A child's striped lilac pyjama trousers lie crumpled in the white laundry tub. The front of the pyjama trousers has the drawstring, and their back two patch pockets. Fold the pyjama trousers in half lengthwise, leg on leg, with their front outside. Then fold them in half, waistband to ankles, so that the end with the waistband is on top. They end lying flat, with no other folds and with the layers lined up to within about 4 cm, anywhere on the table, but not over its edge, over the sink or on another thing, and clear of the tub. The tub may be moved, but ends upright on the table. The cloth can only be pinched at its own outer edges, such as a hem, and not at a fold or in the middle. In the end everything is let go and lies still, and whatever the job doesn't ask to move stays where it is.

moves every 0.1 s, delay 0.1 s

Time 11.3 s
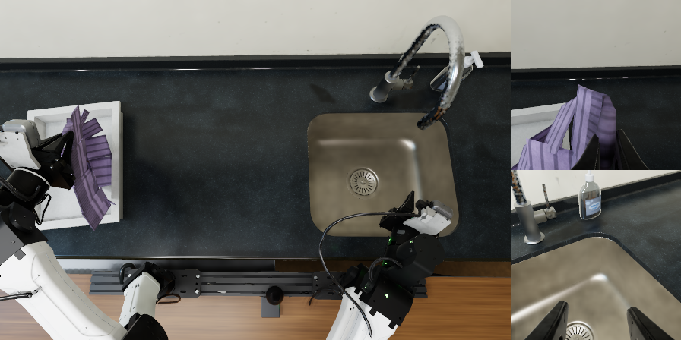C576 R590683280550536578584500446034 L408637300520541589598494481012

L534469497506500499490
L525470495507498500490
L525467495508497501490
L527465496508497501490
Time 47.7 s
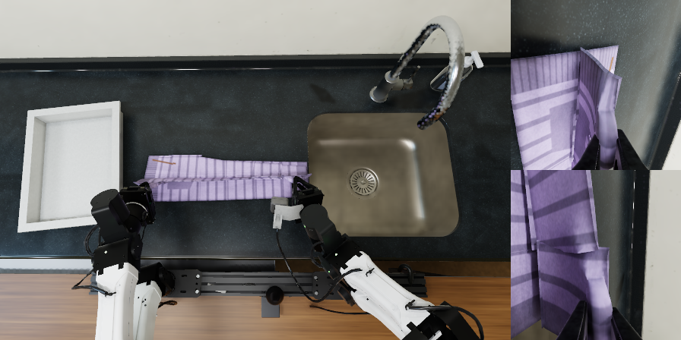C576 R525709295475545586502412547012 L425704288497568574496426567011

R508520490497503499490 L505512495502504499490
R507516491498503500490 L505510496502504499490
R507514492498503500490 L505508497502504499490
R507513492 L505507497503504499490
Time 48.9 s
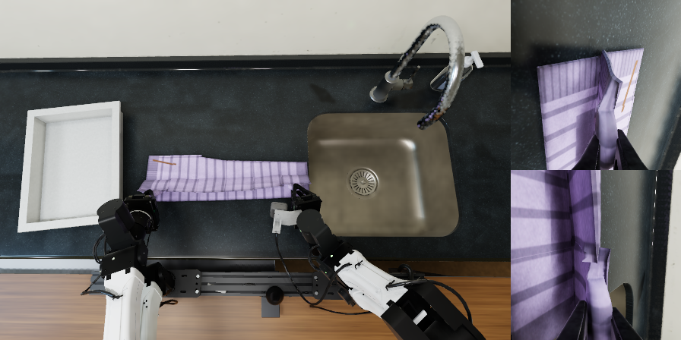C576 R526716292476549584502414551012 L426710285497567574497426567011

R505503496 L504501500501503499490
R503500498 L503500500
R501497500
R501498500
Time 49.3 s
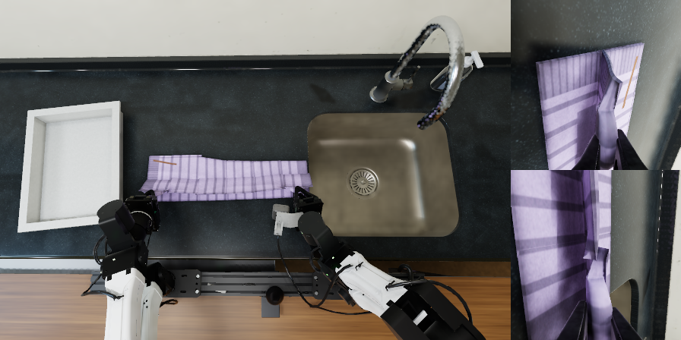C576 R527718291477550584502414551012 L427710285500566575498425566011

hold
hold
R500500500500500500523 L499500500500499500524
R500500500500500500523 L499500500500499500524
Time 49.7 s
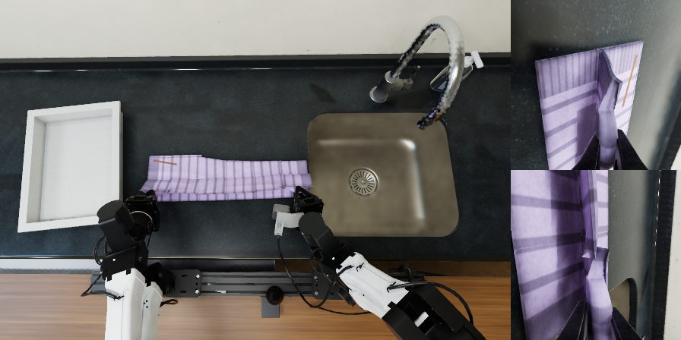C576 R527717291477549584503414551014 L427710285500566575498425566014

R500500500500500500517 L499500500500499500516
hold
hold
hold
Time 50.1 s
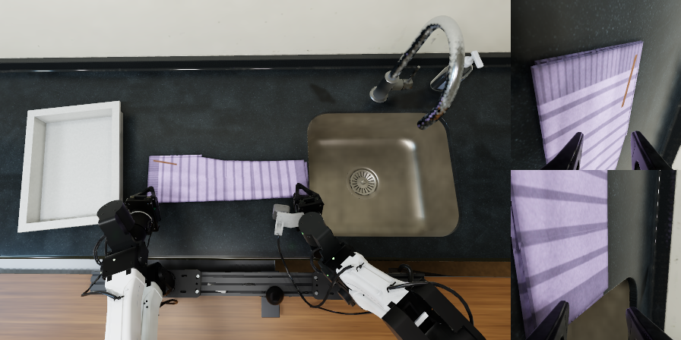C576 R527717291478549584503414551033 L427710285500566575498425566034

hold
hold
hold
hold
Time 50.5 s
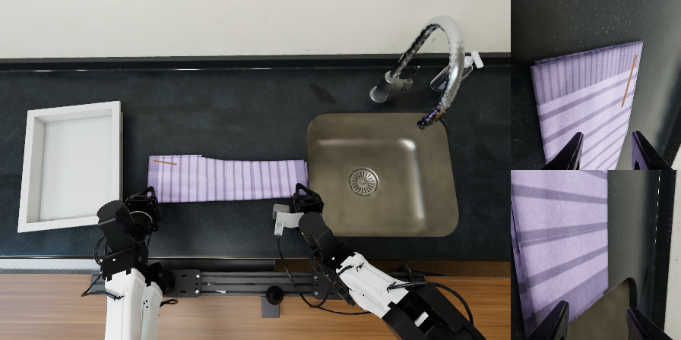C576 R527717291478549584503414551033 L427710285500566575498425566034

hold
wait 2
R502485501500501501500 L500494500500501501500
R504470503500502502500 L500488500
R501458508503503505500 L500485501500502502500
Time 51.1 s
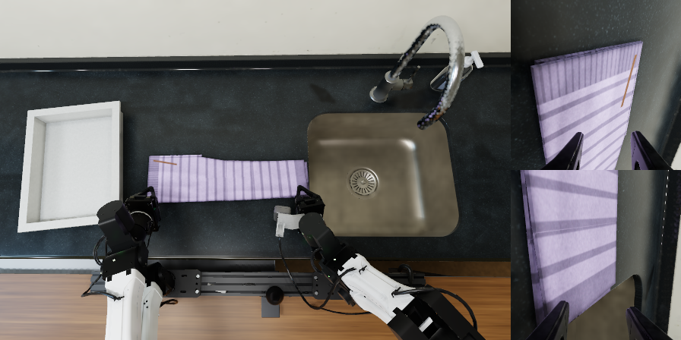C576 R530718288480554582499416555033 L427710284500567574497426567034

R506457519505509511500 L497483504502506506500
R519469522503515513500 L495482507503509511500
R528478522500519514500 L496486505502512514500
R529478521500520516500 L497486505502514515500
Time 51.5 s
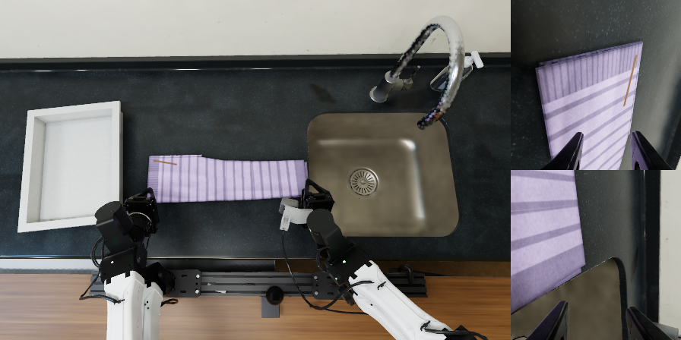C576 R536709293488549586515415551033 L426709284499567574505426567034

R529476521501520517500 L496487505502514515500
R530476520502520518500 L496487505502515516500
R532477517502519518500 L497487505501516515500
R532477515503519517500 L498488505501516515500
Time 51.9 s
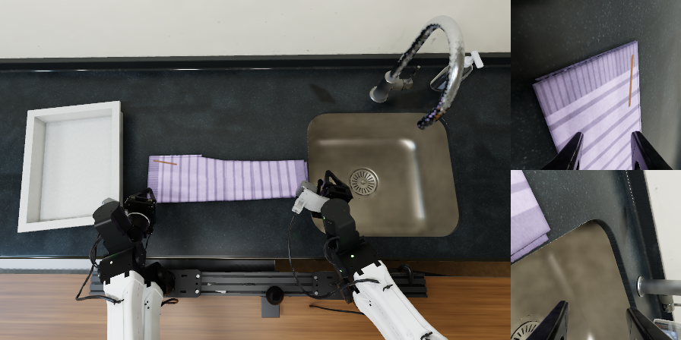C576 R547705297502548588539419544033 L425709283498567574523428566034

R532476514504519517500 L498488505501516515500
R533475513504519517500 L498489505501516515500
R535476510505519517500 L498489505501516515500
R535475509507519517500 L498490505501516515500
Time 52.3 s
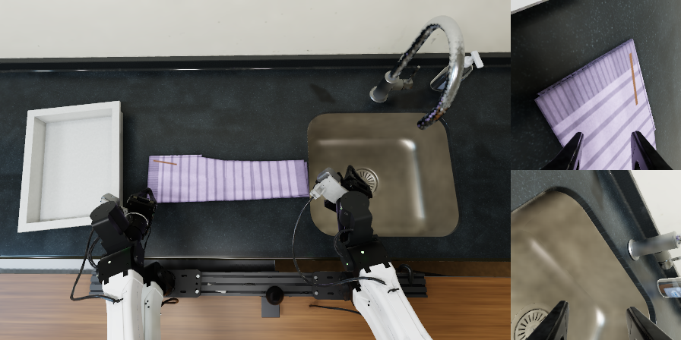C576 R559701299516547587560425530033 L423709283499568574540433562034

R535475506507519517500 L498490505501517515500
R536476505507519517500 L498490504501517515500
R537475503508519516500 L498489505501517515500
R537476501508519516500 L498489505501517515500
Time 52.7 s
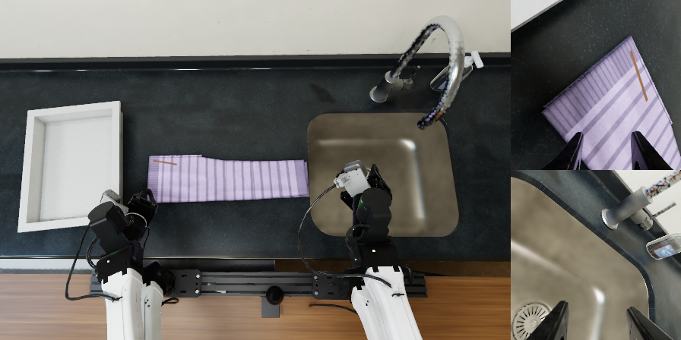C576 R572697299529546584575434509033 L422710282499568573557440557034

R537476498509519515500 L498490505501517515500
R537475497511519515500 L498491505501517515500
R537475494512519514500 L498491505501517515500
R537476492511519514500 L498492505501517515500
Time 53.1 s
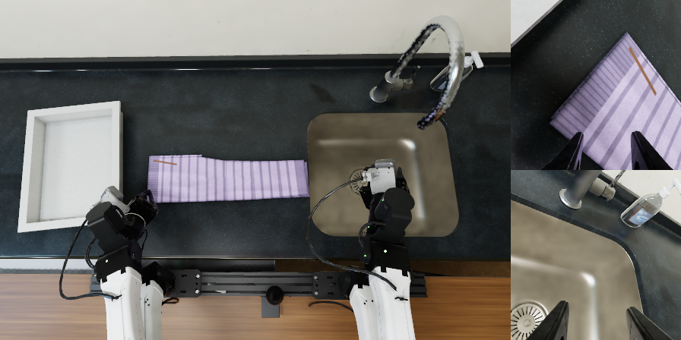C576 R585693297543544579583446486033 L421710282499569572571450549034

R536476489512519513500 L498492505502517515500
R535476488512519513500 L498492505502517515500
R535476486513518512500 L498493505502517515500
R535476484514518512500 L498495505501517515500
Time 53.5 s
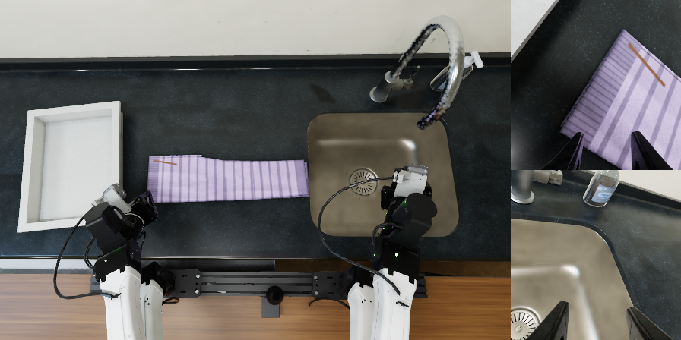C576 R596689291556543571582458461033 L419711281499570572583461539034

R533476481514518511500 L499496504501517515500
R531476480514518511500 L499497503501517515500
R530475479515518510500 L498498503501517515500
R530475477516519509500 L499500502500518515500
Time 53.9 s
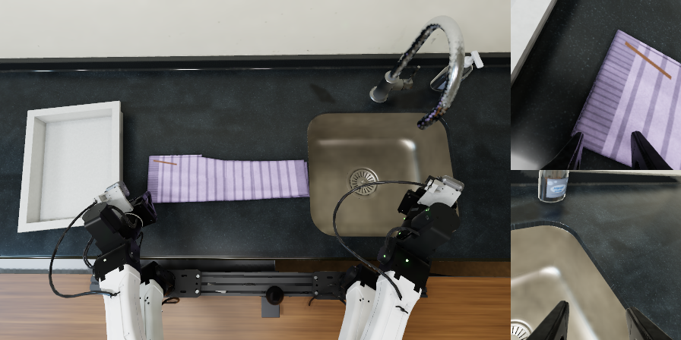C576 R607686283567542562574473439033 L418711282499569572593474527034

R527477477516517508500 L500502501499517514500
R523479479514515507500 L501502501500516512500
R518480483512512505500 L502502501500514510500
R511482491509507503500 L503502500500511506500
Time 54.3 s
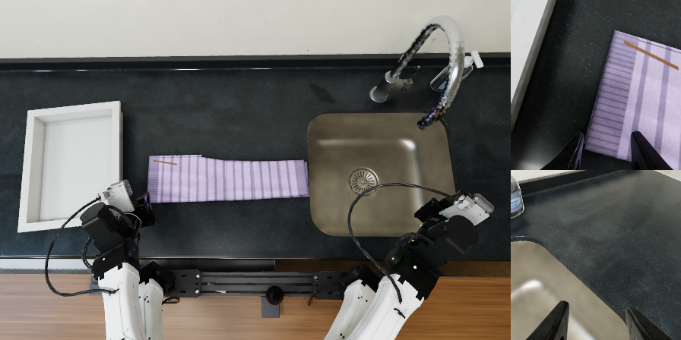C576 R615682276575540553561487422033 L416711282499570572598486515034

R509483492508505502500 L504503500500509505500
R509484492507505502500 L503502500500508504500
R509483492506505501500 L503502500500508504500
R508483494506504501500 L503502500500507503500
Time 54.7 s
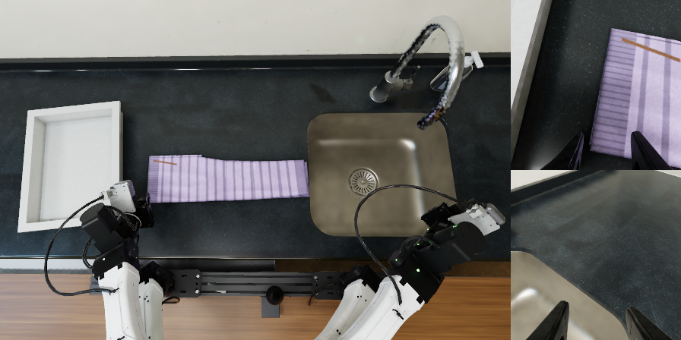C576 R618681272578539549556493417033 L416712282499570571599492510034

R508484495505504500500 L503502501500507503500
R507484495505503500500 L503502501500506502500
R507484495505503500500 L503502500499506502500
R508484494505503500500 L504502500500506502500
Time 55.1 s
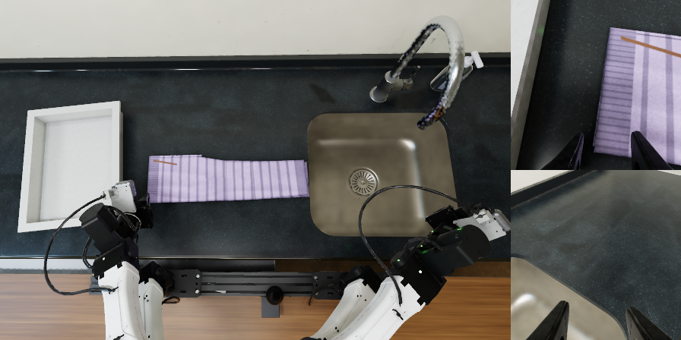C576 R620680270579539547552497415033 L415712282499570571600495506034

R506485497504502500500 L504501500500505501500
R503486500503501500500 L504501500500504500500
R502486502 L503500501500504500500
R502487501 L503500501500503500500
